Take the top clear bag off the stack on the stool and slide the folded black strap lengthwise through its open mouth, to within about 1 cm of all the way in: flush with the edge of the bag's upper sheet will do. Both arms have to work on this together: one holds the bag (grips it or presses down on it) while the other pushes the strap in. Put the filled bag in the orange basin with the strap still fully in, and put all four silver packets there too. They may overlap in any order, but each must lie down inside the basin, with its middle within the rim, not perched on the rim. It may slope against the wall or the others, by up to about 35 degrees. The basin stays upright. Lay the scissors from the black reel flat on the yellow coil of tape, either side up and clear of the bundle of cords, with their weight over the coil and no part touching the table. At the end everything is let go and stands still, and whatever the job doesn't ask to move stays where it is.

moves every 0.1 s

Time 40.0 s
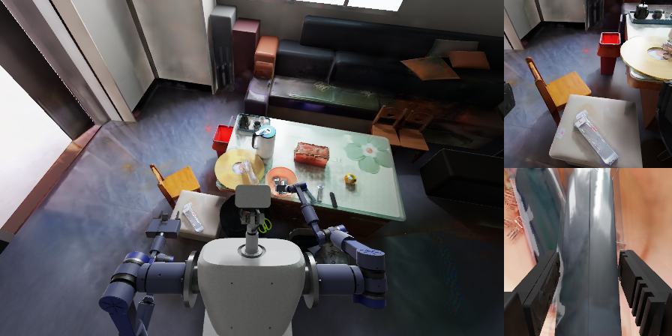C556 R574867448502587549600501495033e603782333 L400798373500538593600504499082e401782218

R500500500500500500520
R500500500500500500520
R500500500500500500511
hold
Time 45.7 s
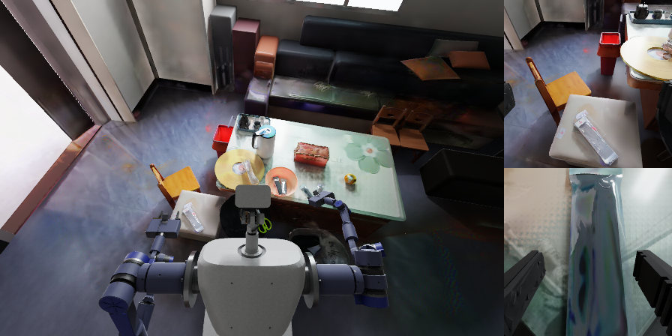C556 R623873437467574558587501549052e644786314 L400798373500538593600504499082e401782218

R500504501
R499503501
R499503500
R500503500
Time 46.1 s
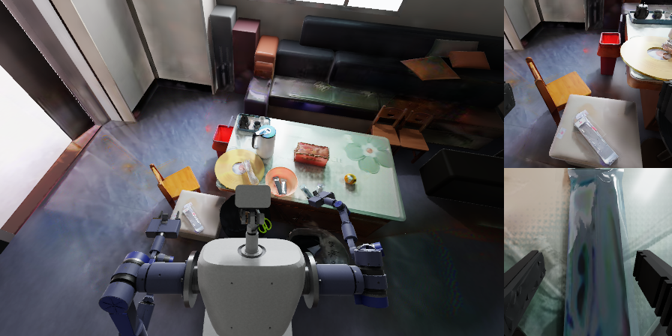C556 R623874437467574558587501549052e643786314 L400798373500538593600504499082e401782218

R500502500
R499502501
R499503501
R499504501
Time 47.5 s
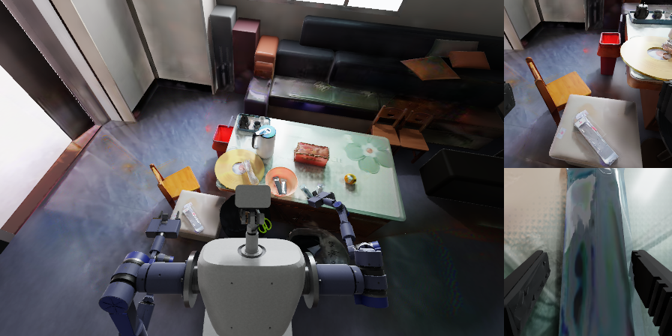C556 R623877438467574558587500549044e641787316 L400798373500538593600504499082e401782218

R500500500500500500489
R500500500500500500489
R500500500500500500489
R500500500500500500489
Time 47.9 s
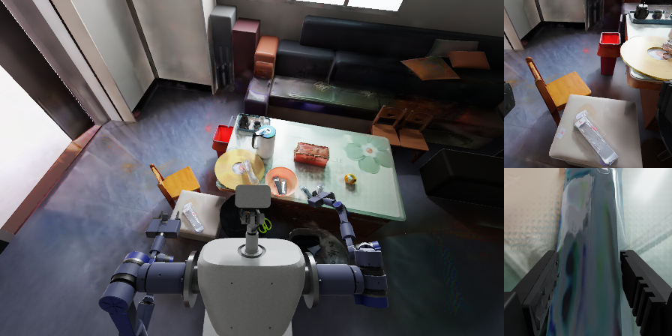C556 R623877438467574558587500549034e641787316 L400798373500538593600504499082e401782218

R500500500500500500489
R500500500500500500494
R500500500500500500494
R500494500500500500494
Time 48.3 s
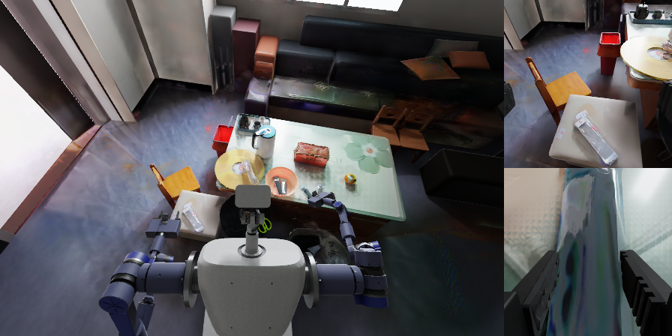C556 R623876438467574558587501549034e641786316 L400798373500538593600504499082e401782218

R500488500500500500504
R501487500
R501488499
R502487499
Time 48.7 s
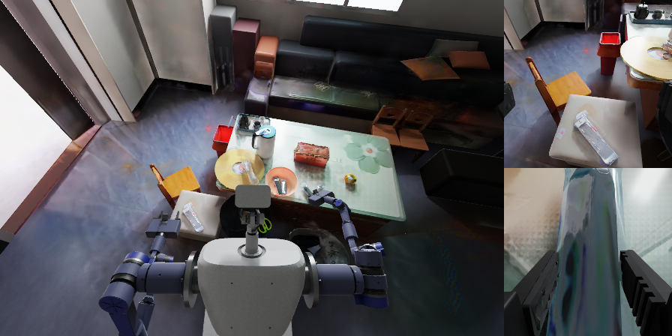C556 R623871438467574559587501549034e645786314 L400798373500538593600504499082e401782218

R501487499
R501487499
R501487499
R501487500
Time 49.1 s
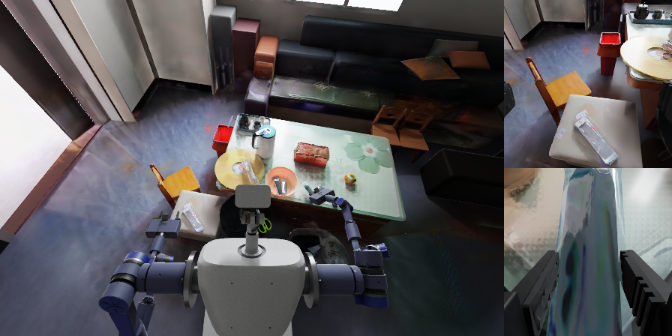C556 R623865438467574559587501549034e648785312 L400798373500538593600504499082e401782218

R501487500
R501486500
R501487499
R501487499
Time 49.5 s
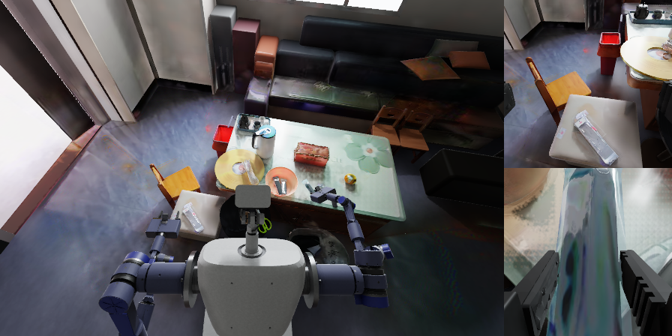C556 R623859438467574559587501549034e652784311 L400798373500538593600504499082e401782218

R501487499
R501486500
R501487500
R501487499
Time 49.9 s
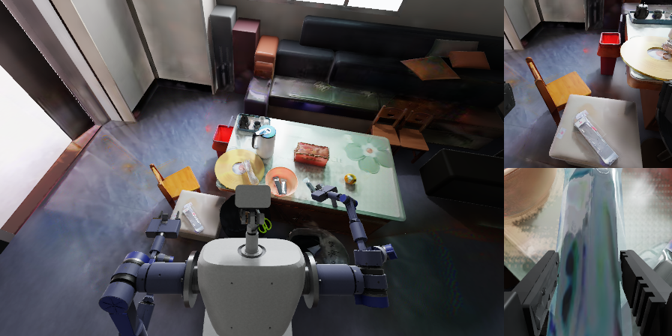C556 R624853438467574559587501549034e654783310 L400798373500538593600504499082e401782218

R500487499
R500493500
hold
hold
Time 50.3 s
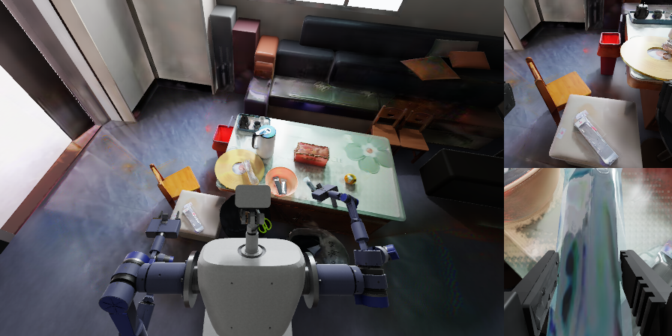C556 R624851438467574559587500549033e655782310 L400798373500538593600504499082e401782218

hold
R495499501e498500502
R479498503498500500500e492501507
R461496506496501500500e484503514
R447491509496502500500e477504518
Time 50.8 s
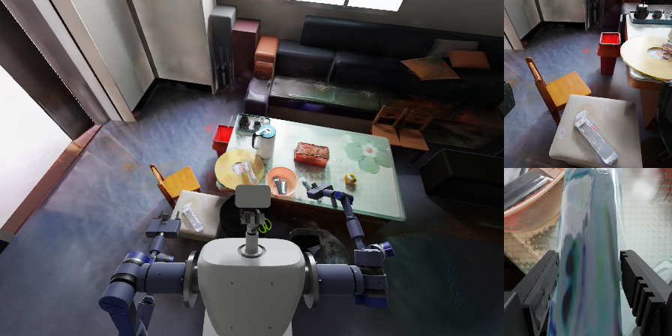C556 R613851439468576556588503547033e651783313 L400798373500538593600504499082e401782218

R442486511497503499500e473503520
R443481514499504498500e472502520
R449478514501505498500e474500519
R460479512501504499500e479499515
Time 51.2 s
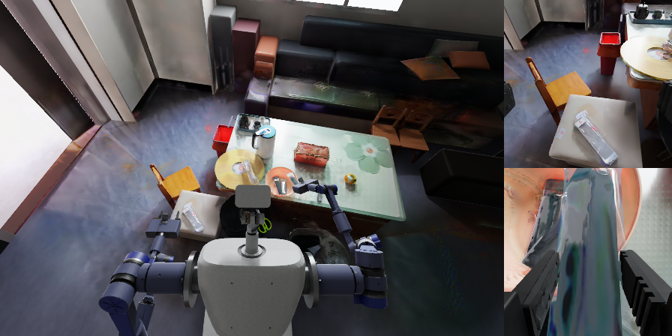C556 R591843444473578556591502541033e641783321 L400798373500538593600504499082e401782218

R476486508501502499500e487499509
R491494503e495500503
R498499500
hold
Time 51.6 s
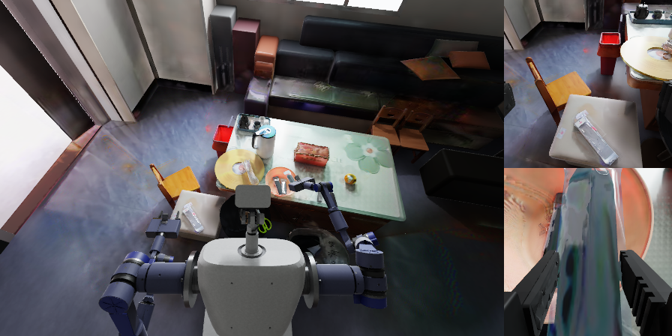C556 R586841446474578557592501540033e637783323 L400798373500538593600504499082e401782218

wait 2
R498506503500502500500e494501502
R491522510498506500500e479502509
R480540514496509500500e461501516
R467548513496510499500e450498520
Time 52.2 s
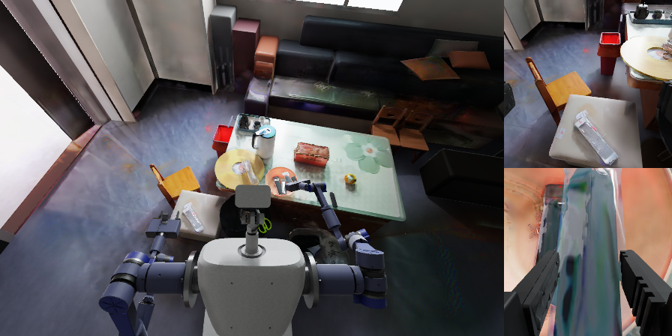C556 R582853450481580556595502530033e627783327 L400798373500538593600504499082e401782218

R459548506496508498500e447495520
R459538500497505498500e454493516
R470522498498502499500e470494510
R487507499e487497504
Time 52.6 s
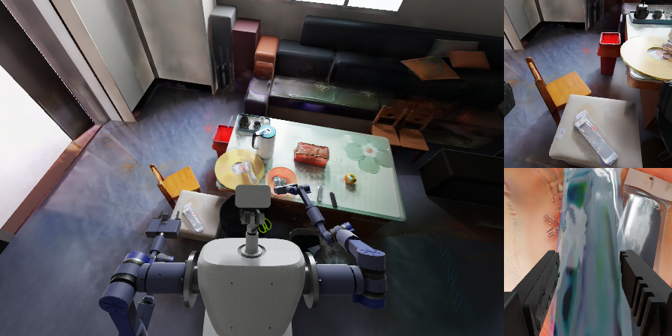C556 R568866450486583554597501523033e612782333 L400798373500538593600504499082e401782218

R497501500
hold
hold
hold
R500500500500500499526
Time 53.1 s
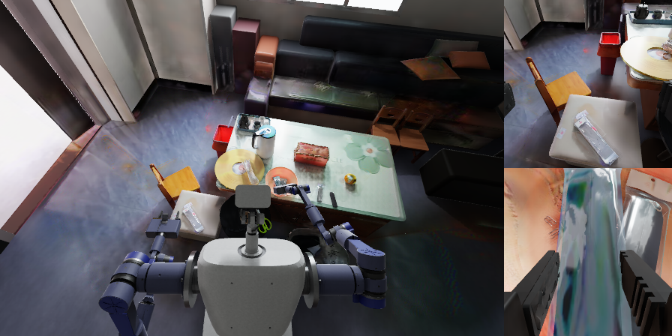C556 R568866450486583554597501523038e611781333 L400798373500538593600504499082e401782218

R500500500500500499526
R500499500500500500516
R500500500
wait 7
R503496501e503501499
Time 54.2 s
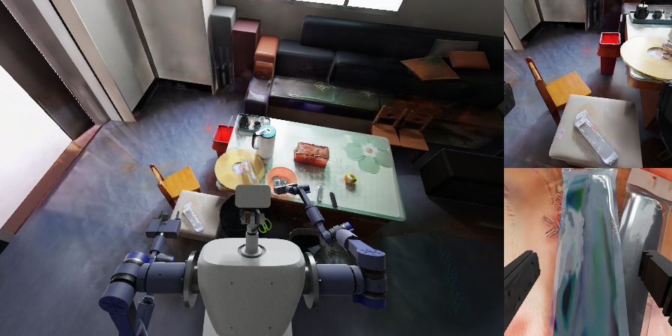C556 R568866450486583554597501523058e612782333 L400798373500538593600504499082e401782218

R512488501500503501500e509504494
R524478500501506501500e518508489
R534471497501507500500e525510484
R540464494502507500500e528511481
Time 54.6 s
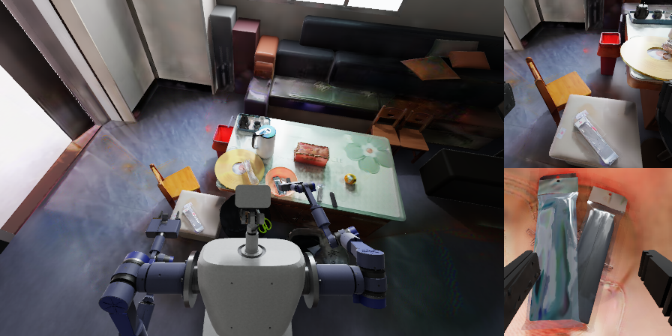C556 R578855450490582557599502515058e619784329 L400798373500538593600504499082e401782218

R542462491502507499500e528510479
R539464489502507498500e526508481
R531470489502506499500e521505485
R519482492502503499500e514503489
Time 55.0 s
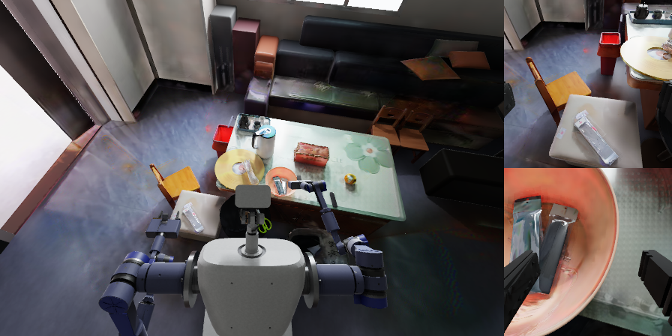C556 R592841446496580560600500506058e628787322 L400798373500538593600504499082e401782218

R508494496e506501496
R502499499
hold
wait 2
R513508499500503501500e502502495
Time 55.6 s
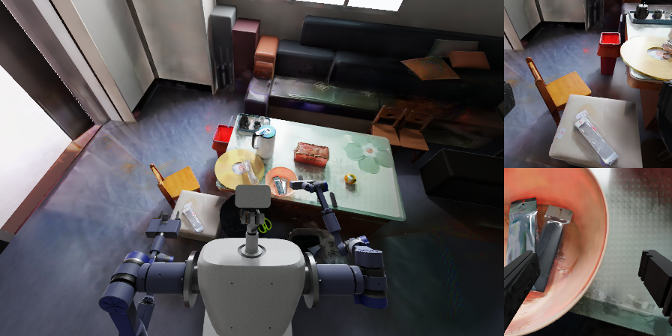C556 R594841445497580560600500505058e630788319 L400798373500538593600504499082e401782218

R545528497502511501500e507508482
R582549491504518501500e513514468
R603558480505520500500e517515460
R599551473505518498500e516512462
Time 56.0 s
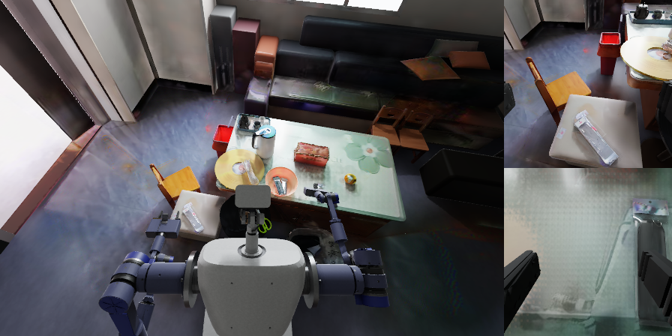C556 R628860440512576564598501480058e634792309 L400798373500538593600504499082e401782218

R567533477503511498500e511507474
R527513490501504499500e504503489
R505503498
hold
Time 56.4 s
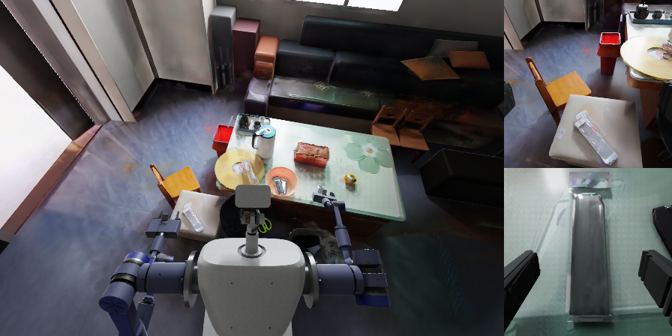C556 R641866435518575564596500474058e636794303 L400798373500538593600504499082e401782218

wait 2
R500504500
R499508501
R499509501
R499508501
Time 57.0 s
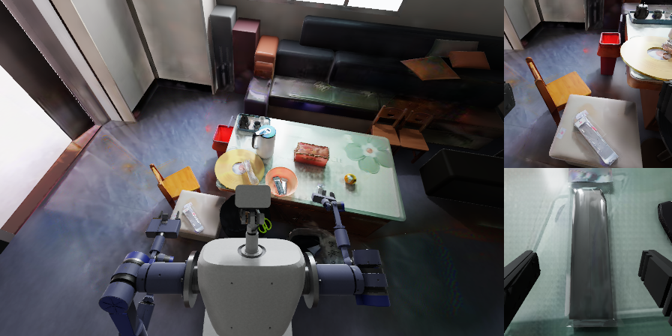C556 R640869435518574564596500473058e635794303 L400798373500538593600504499082e401782218

R499507501
R499507501
R499506501
R499505501
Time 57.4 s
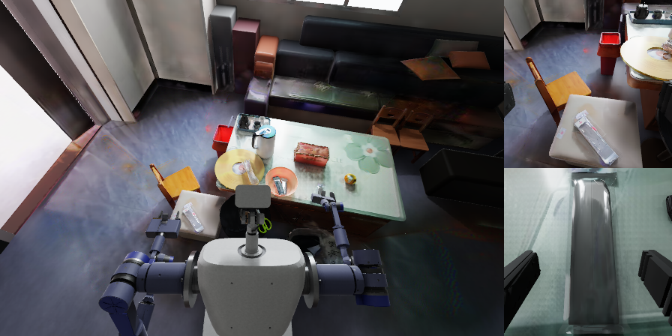C556 R640872436518574564596500473058e634794304 L400798373500538593600504499082e401782218

R499505501
R499505501
R499504501
R500503500
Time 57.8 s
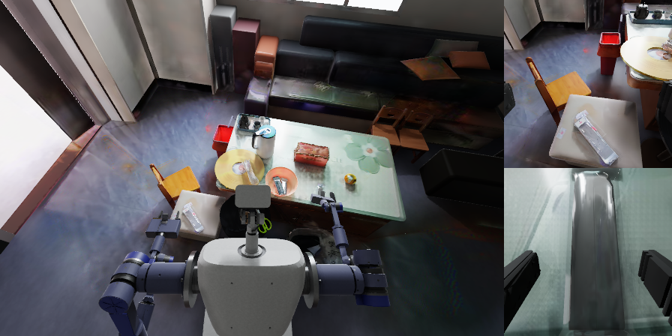C556 R640873436518574564596500473058e633794305 L400798373500538593600504499082e401782218

R500503500
R500503500
R499503501
R499503501
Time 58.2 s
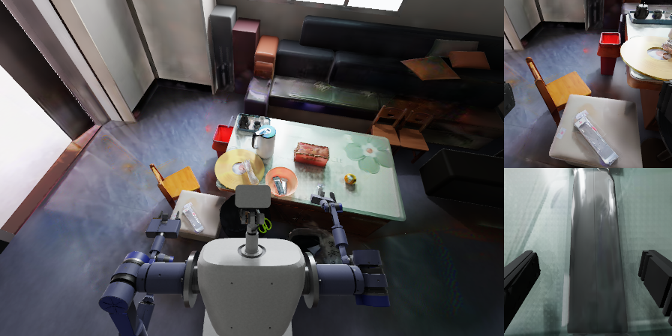C556 R640875436518574564596500473058e633794306 L400798373500538593600504499082e401782218

R499503501
R500504500
R500504500
R499504501
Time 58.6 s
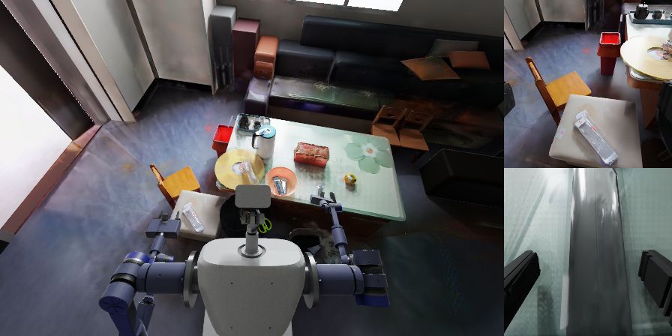C556 R640876436518574564596500473058e632794306 L400798373500538593600504499082e401782218

R499503501
R499502501
hold
hold
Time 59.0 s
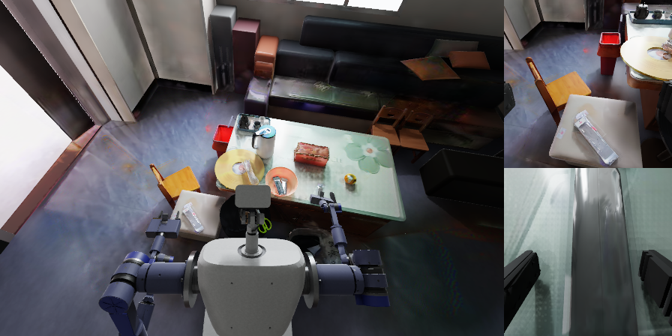C556 R639877437518574565596500473058e632794307 L400798373500538593600504499082e401782218

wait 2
R500500499500500500494
R500500499500500500494
R500500500500500500489
R500500500500500500489
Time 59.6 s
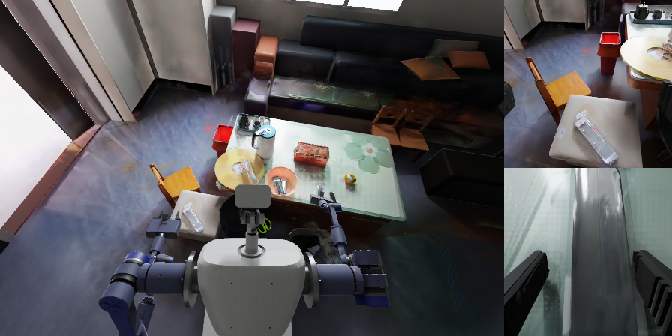C556 R639877437518574565596500473046e632794307 L400798373500538593600504499082e401782218

R500500500500500500489
R500500500500500500489
R500500500500500500489
R500500500500500500489
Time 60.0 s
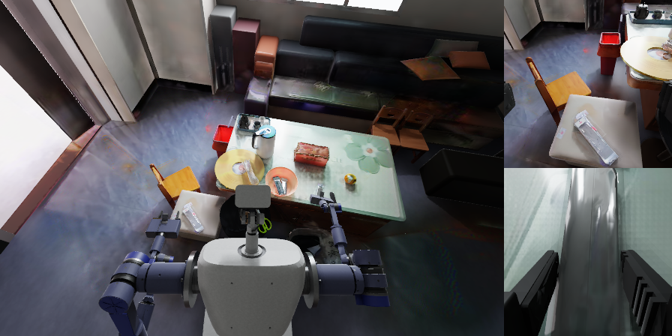C556 R639877437518574565596500473034e632794307 L400798373500538593600504499082e401782218

R500500500500499500489
R500500500500500500494
R500501500500500500494
R501495500500500500494
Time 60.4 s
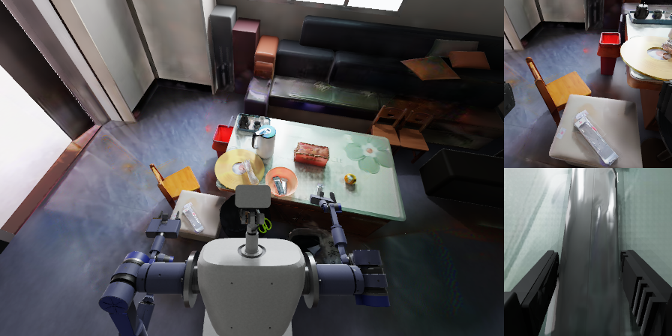C556 R639876437517574565597500474034e632794307 L400798373500538593600504499082e401782218

R501489500500500500504
R502487499
R502488499
R502488499
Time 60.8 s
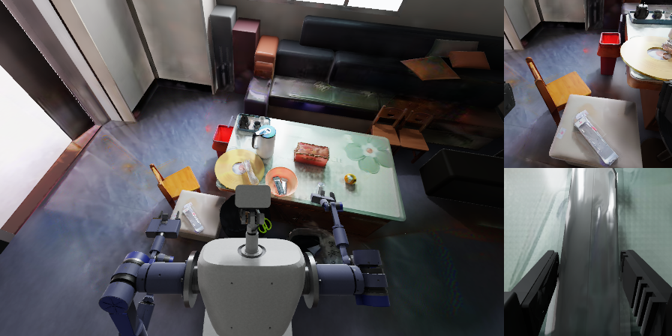C556 R640871437517574565597500474034e634794305 L400798373500538593600504499082e401782218

R502487499
R502493500
hold
hold
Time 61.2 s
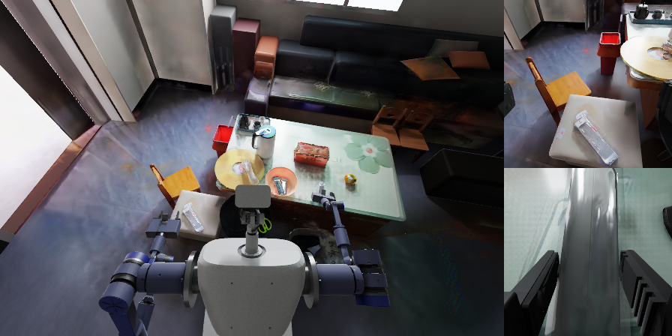C556 R640869437517574565597500474034e635794305 L400798373500538593600504499082e401782218

hold
R493497502499499501500e498500503
R474488510496496501500e493497513
R450476519494491502500e488493526
R430463524492486502500e484488535
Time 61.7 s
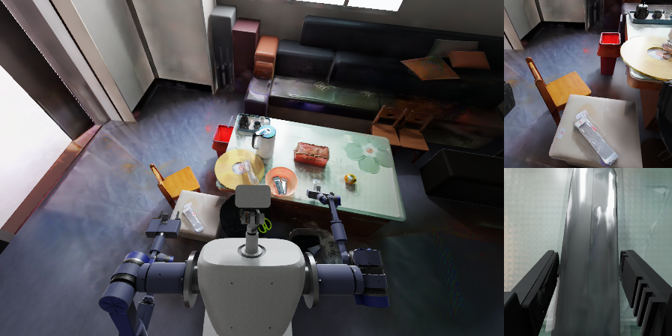C556 R626863441510579560599500483034e632792312 L400798373500538593600504499082e401782218

R422454521491483502500e482484540
R421448517491481501500e481482540
R428449510492482500500e482481536
R443456505494485500500e486483529
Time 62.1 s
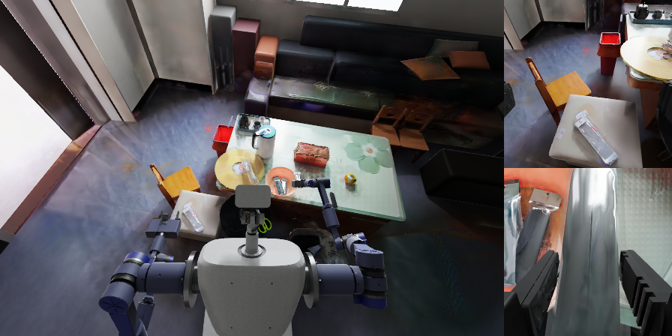C556 R595843447495587550600501510034e625785326 L400798373500538593600504499082e401782218

R466472502497490500500e492489517
R487489501499496500500e497496506
R497498500
hold
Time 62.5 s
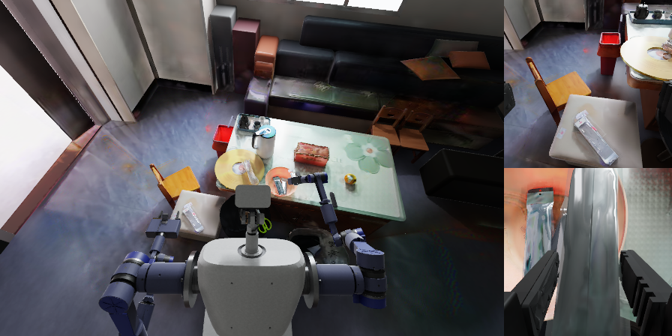C556 R589837448491587548599501516034e623782331 L400798373500538593600504499082e401782218

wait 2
R499503502e498499501
R495513505500498500500e493498504
R489526508499497500500e487496508
R484535509498497501500e482493512
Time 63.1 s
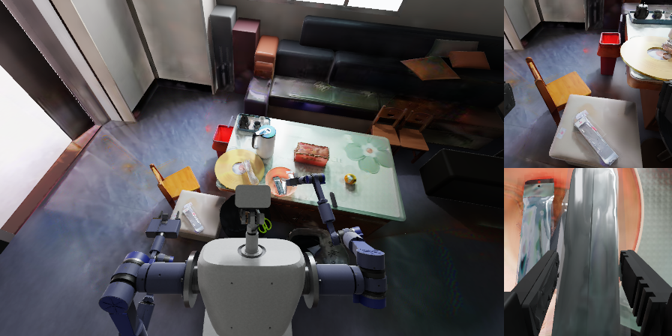C556 R586846450490588546598501519034e620782332 L400798373500538593600504499082e401782218

R480538507497496501500e479492513
R479539503497496500500e479491513
R480535501498496500500e481492511
R484528498499496500500e485494508
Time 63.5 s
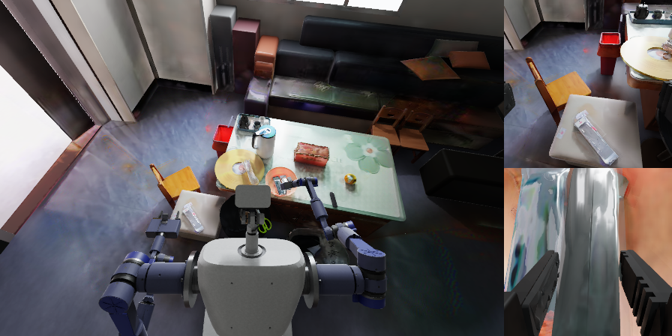C556 R579862451487590543597502525034e612778337 L400798373500538593600504499082e401782218

R489516498e491496505
R495506499e496498503
hold
hold
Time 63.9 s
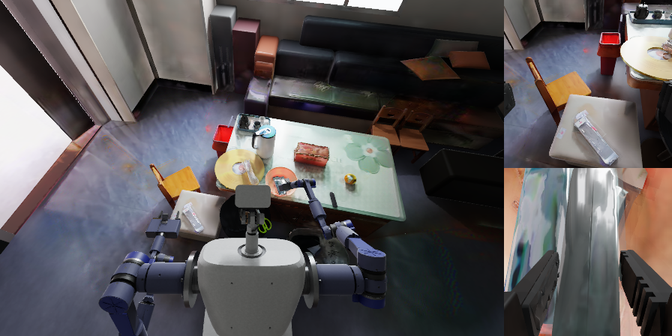C556 R577865450487590542597502526034e610778338 L400798373500538593600504499082e401782218

hold
hold
R500500500500500500520
R500500500500500500520
R501500500499500500512
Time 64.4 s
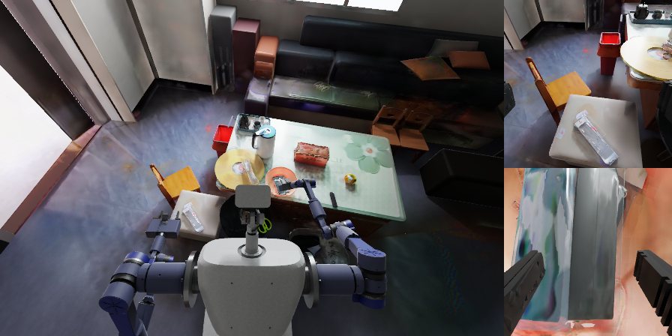C556 R577865450487590542597502526052e610778338 L400798373500538593600504499082e401782218

hold
hold
hold
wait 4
R502495501e504501498
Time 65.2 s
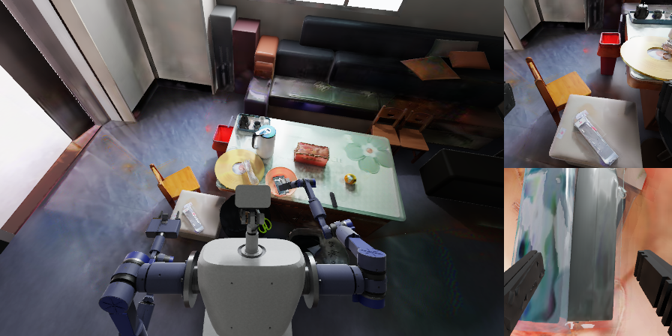C556 R577864450487590542597502526053e611777338 L400798373500538593600504499082e401782218

R510481503501501500500e513503496
R517466503502502501500e524506492
R521457498503501500500e531507489
R519457491e532506488
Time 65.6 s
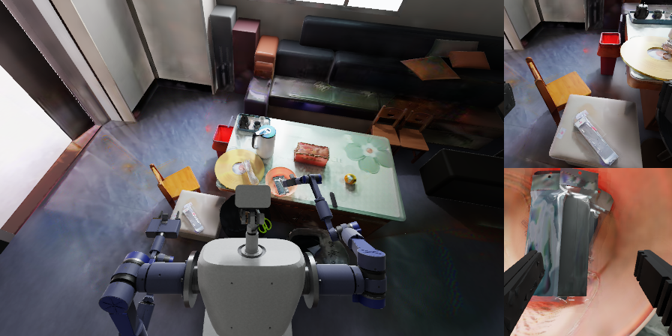C556 R583849451487588545597502525053e619779336 L400798373500538593600504499082e401782218

R514464488e527503490
R508478490e518502493
R503492496e508501497
hold
